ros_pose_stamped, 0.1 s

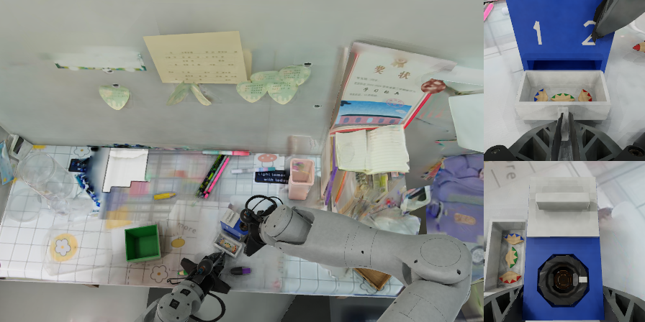R 375 -21 58, 21 40 -89, 88 -48 0, 44. L 313 45 21, 72 -39 -57, -48 -88 0, 8. Camera 66 -32 1227, 41 2 -91, 4 -100 -1
right_pose: {position: {x: 0.3753, y: -0.0207, z: 0.0584}, orientation: {x: -0.836, y: -0.497, z: -0.201, w: 0.121}}
right_gripper: {position: 0.0440}
left_pose: {position: {x: 0.3127, y: 0.0452, z: 0.0206}, orientation: {x: 0.859, y: -0.217, z: 0.448, w: 0.116}}
left_gripper: {position: 0.0078}

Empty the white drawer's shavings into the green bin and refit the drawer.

right_pose: {position: {x: 0.3754, y: -0.0208, z: 0.0584}, orientation: {x: -0.835, y: -0.497, z: -0.201, w: 0.120}}
right_gripper: {position: 0.0298}
left_pose: {position: {x: 0.3157, y: 0.0790, z: 0.0525}, orientation: {x: 0.850, y: -0.210, z: 0.469, w: 0.119}}
left_gripper: {position: 0.0000}
